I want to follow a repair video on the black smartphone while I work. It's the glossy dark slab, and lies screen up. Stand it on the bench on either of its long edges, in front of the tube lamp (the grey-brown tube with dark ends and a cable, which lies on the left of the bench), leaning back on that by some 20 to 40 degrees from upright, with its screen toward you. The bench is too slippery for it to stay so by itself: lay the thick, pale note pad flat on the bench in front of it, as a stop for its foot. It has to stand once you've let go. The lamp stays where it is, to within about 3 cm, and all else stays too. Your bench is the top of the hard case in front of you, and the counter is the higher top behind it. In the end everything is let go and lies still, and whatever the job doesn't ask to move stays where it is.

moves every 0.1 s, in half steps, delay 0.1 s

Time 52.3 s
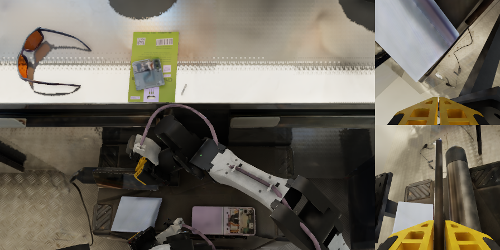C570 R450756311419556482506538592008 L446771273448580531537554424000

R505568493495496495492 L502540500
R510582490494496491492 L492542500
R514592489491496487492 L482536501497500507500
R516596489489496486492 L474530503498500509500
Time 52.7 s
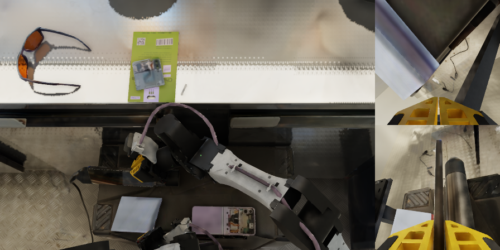C570 R448755312416552484504535594009 L450777273451581532539553425000

R517592491491496485492 L474518503498500509500
R517584491491496487492 L474508501498504511500
R516578489492496489492 L475504499498504511500
R516576489492498489492 L477504498498504511500
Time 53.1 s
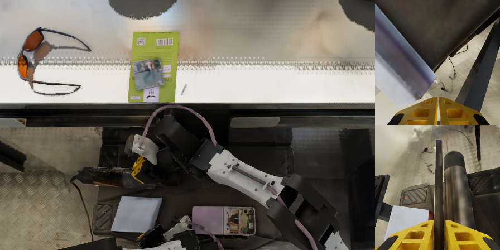C570 R448758312417553483503535594009 L449780274450581532540554426000

R516576489491498487492 L476502503500504510500
R518576488491498485492 L475500509502504510500
R518574488491498487492 L480498512503504507500
R518574488491498487492 L483496516505504507500
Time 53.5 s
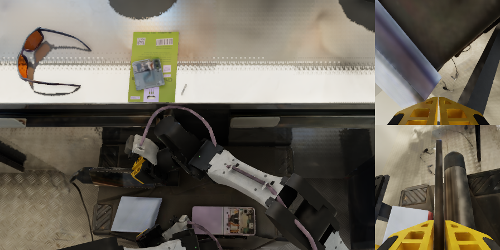C570 R448758312417553483503535594009 L448780275449579532539555426000

R518574488491498487492 L483496516505504507500
R515562491491498487492 L483496516507502507500
R509538494495498493492 L483496516507502507500
R504512499 L481496516505502507500
